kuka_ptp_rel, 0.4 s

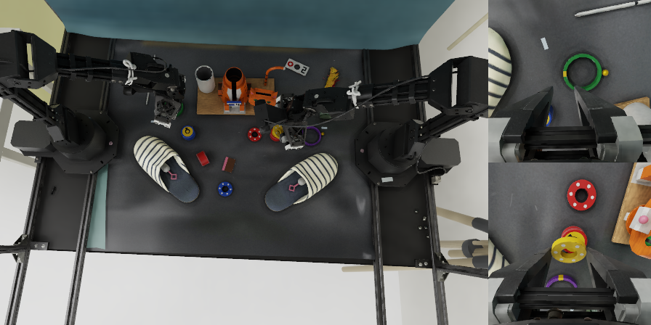R joints -9 -2 38 4 40 -24, 43 -128 71, -1 24 -97, 98 20 4, 43. L joints 16 3 32 8 67 -156, 99 207 69, 5 25 -97, 98 -21 0, 26. Camera -269 -23 943, 23 0 -97, 4 -100 1

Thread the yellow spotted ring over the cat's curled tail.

R: PTP_REL {A1 -18.47, A2 -9.46, A3 11.90, A4 34.92, A5 -7.87, A6 -44.66}
R: GRIP(30.6)
